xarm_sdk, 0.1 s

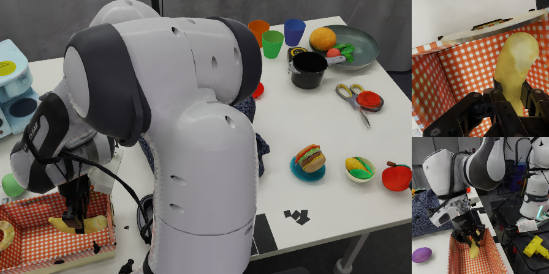R 389 188 84, -25 9 -97, -93 26 26, 26. Camera -175 33 965, 64 -17 -75, -25 -97 0
arm.set_servo_cartesian([389.3, 188.2, 83.8, 164.8, 0.9, -105.8])
arm.set_gripper_position(246)

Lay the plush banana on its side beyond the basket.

arm.set_servo_cartesian([392.9, 188.4, 134.7, 164.1, 0.9, -104.7])
arm.set_gripper_position(0)
